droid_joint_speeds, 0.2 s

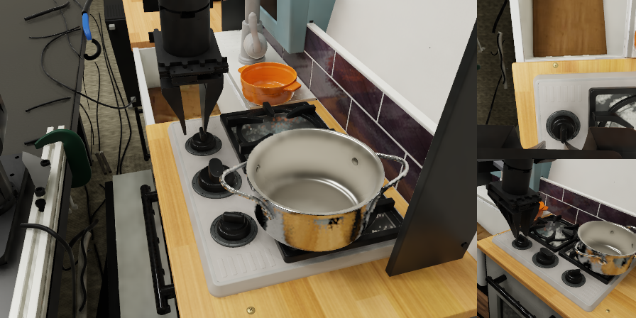R joints 5 90 64 -64 -9 -83, 265 10 53, -1 17 -99, 100 -3 -1, 23. Camera 210 -445 343, 19 77 -61, 97 -24 0

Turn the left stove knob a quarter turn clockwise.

[0.00, 0.08, 0.04, 0.04, 0.00, 0.00, 0.70]
